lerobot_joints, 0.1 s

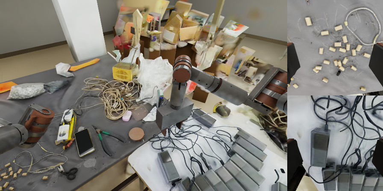R joints -19 77 32 -85 67 113 48, 520 -125 178, -1 0 -100, 44 -90 0, 72. L joints -144 -85 28 -107 57 126 58, 444 675 147, 0 0 -100, 36 -93 0, 71. Torso joints 503. Base. Camera 152 0 691, 76 -1 -65, -2 -100 -1
{"right_j1.pos": -19.3, "right_j2.pos": 77.5, "right_j3.pos": 32.3, "right_j4.pos": -84.7, "right_j5.pos": 67.4, "right_j6.pos": 112.7, "right_j7.pos": 48.2, "right_grip.pos": 100, "left_j1.pos": -143.8, "left_j2.pos": -85.3, "left_j3.pos": 28.0, "left_j4.pos": -106.7, "left_j5.pos": 56.7, "left_j6.pos": 126.5, "left_j7.pos": 58.2, "left_grip.pos": 99, "t1.pos": 503.1, "forward.pos": 0.0, "left.pos": 0.0, "turn_left.pos": 0.0}

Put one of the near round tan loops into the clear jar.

{"right_j1.pos": -19.3, "right_j2.pos": 77.5, "right_j3.pos": 32.3, "right_j4.pos": -84.7, "right_j5.pos": 67.4, "right_j6.pos": 112.7, "right_j7.pos": 48.2, "right_grip.pos": 100, "left_j1.pos": -143.8, "left_j2.pos": -85.3, "left_j3.pos": 28.0, "left_j4.pos": -106.7, "left_j5.pos": 56.7, "left_j6.pos": 126.5, "left_j7.pos": 58.2, "left_grip.pos": 100, "t1.pos": 503.1, "forward.pos": -8.5, "left.pos": -4.5, "turn_left.pos": -0.7}
